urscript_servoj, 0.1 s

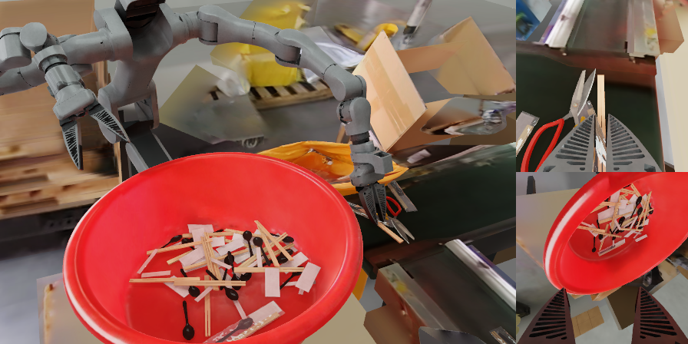R joints -110 -43 100 -162 -10 31 71, 332 -331 373, 78 -1 -62, 33 86 39, 119. L joints -31 38 92 -51 -90 51 1, 754 286 76, 48 -10 -87, -21 -98 0, 19. Camera 1246 -651 927, -61 55 -56, 67 74 0
servoj([-1.9117, -0.7499, 1.7522, -2.8338, -0.1720, 0.5413, 1.2477]) # right
rq_move(3) # right
servoj([-0.5478, 0.6605, 1.5998, -0.8850, -1.5733, 0.8844, 0.0239]) # left
rq_move(215) # left

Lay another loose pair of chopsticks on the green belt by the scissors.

servoj([-0.5666, 0.6740, 1.5927, -0.9064, -1.5808, 0.9065, 0.0368]) # left
rq_move(212) # left
